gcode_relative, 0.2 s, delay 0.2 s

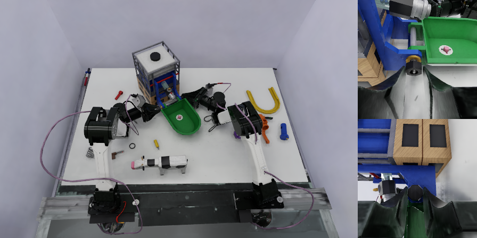R 530 -12 60, 59 81 1, 1 0 -100, 22. L 445 136 68, 47 -88 1, -88 -47 7, 25. Camera -169 60 981, 52 -3 -86, -3 -100 2

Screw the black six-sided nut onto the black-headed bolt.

T1 G91 G1 X0.3 Y-0.3 Z0.0 A0.0 B0.0 C0.0 S0.0
T2 G91 G1 X-0.9 Y-0.8 Z-0.2 A3.9 B-7.0 C-0.3 S0.1
